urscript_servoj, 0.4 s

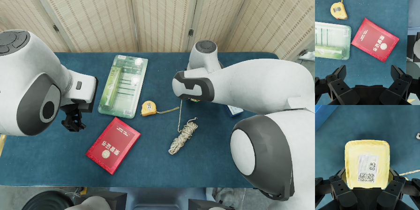R joints 4 28 8 -119 -8 147 81, 571 -128 42, -1 -1 -100, -95 32 0, 72. L joints 0 -39 1 -152 -1 112 45, 333 250 302, -2 -2 -100, -100 -2 2, 85. Camera 149 -3 870, 38 4 -93, 8 -100 -1
servoj([0.0741, 0.4936, 0.1358, -2.0808, -0.1356, 2.5572, 1.4193]) # right
rq_move(39) # right
servoj([-0.0073, -0.6892, 0.0198, -2.6608, -0.0125, 1.9574, 0.7821]) # left
rq_move(0) # left

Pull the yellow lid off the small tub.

servoj([0.0593, 0.4872, 0.1422, -2.0945, -0.1264, 2.5722, 1.3853]) # right
rq_move(160) # right
